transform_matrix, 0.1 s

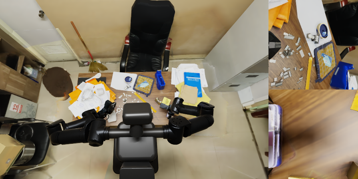R 209 -368 -7, -5 -8 -100, 90 -43 -1, 99. L 285 194 142, 64 -45 -62, -58 -82 0, 0. Camera -36 10 1388, 35 0 -94, -2 -100 0
right matrix: 0.429 0.902 -0.047 0.209 0.899 -0.431 -0.082 -0.368 -0.095 -0.007 -0.995 -0.007; gripper: 0.099
left matrix: 0.506 -0.577 0.641 0.285 -0.359 -0.816 -0.453 0.194 0.784 -0.001 -0.620 0.142; gripper: 0.000

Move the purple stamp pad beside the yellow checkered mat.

right matrix: 0.428 0.903 -0.047 0.211 0.899 -0.430 -0.082 -0.360 -0.094 -0.007 -0.996 0.001; gripper: 0.059
left matrix: 0.507 -0.577 0.641 0.285 -0.357 -0.817 -0.453 0.194 0.785 0.000 -0.620 0.142
